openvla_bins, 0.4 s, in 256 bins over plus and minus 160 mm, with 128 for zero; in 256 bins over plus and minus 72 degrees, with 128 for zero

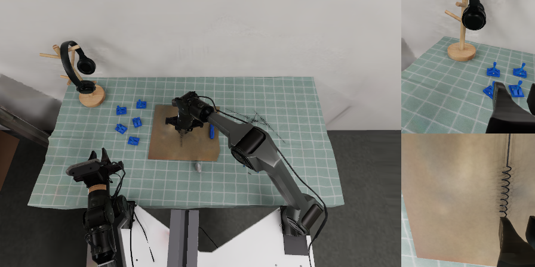R -74 -14 927, -17 41 90, 99 9 14, 18. L -333 66 734, -28 -72 63, 96 -26 13, 26. Camera 910, 0 -38 -92

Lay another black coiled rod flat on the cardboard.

172 119 121 132 137 136 47 128 128 128 128 128 128 67
